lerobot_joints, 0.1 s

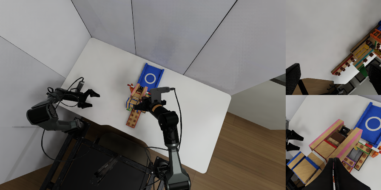R joints 32 87 -96 19 66 2, 298 -33 375, 29 60 -75, 56 -74 -37, 0. L joints 41 91 -26 -50 61 24, 200 292 97, 26 -65 -71, 74 -34 58, 98. Camera 153 -96 1151, 20 10 -97, 42 -91 0
{"right_j1.pos": 32.1, "right_j2.pos": 87.4, "right_j3.pos": -95.7, "right_j4.pos": 19.4, "right_j5.pos": 66.2, "right_j6.pos": 1.9, "right_grip.pos": 0, "left_j1.pos": 41.5, "left_j2.pos": 90.7, "left_j3.pos": -26.4, "left_j4.pos": -50.5, "left_j5.pos": 60.8, "left_j6.pos": 23.9, "left_grip.pos": 99}

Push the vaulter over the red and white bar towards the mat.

{"right_j1.pos": 28.3, "right_j2.pos": 74.6, "right_j3.pos": -78.3, "right_j4.pos": 24.7, "right_j5.pos": 58.4, "right_j6.pos": -6.8, "right_grip.pos": 0, "left_j1.pos": 41.5, "left_j2.pos": 90.7, "left_j3.pos": -26.4, "left_j4.pos": -50.5, "left_j5.pos": 60.8, "left_j6.pos": 23.9, "left_grip.pos": 99}
